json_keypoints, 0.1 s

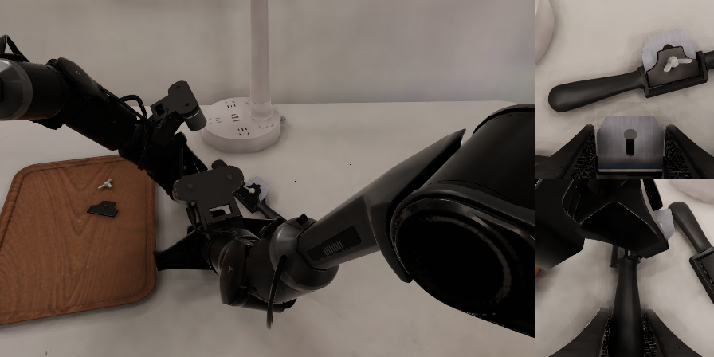R 432 55 12, 79 31 -53, 37 -93 -1, 22. L 516 72 34, 26 -59 -76, -93 -36 -4, 44. Camera -5 -20 468, 77 -1 -64, -1 -100 0
{"right": {"points": [337.9, 17.7, 76.1, 424.5, 74.7, 12.2, 439.7, 36.0, 11.9]}, "left": {"points": [484.5, 143.3, 125.4, 485.9, 60.8, 32.6, 545.6, 84.1, 34.9]}}

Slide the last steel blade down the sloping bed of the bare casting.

{"right": {"points": [337.7, 17.6, 76.0, 424.9, 73.1, 12.0, 439.0, 37.5, 11.8]}, "left": {"points": [484.3, 148.8, 117.9, 485.9, 68.2, 24.1, 542.2, 89.8, 25.8]}}
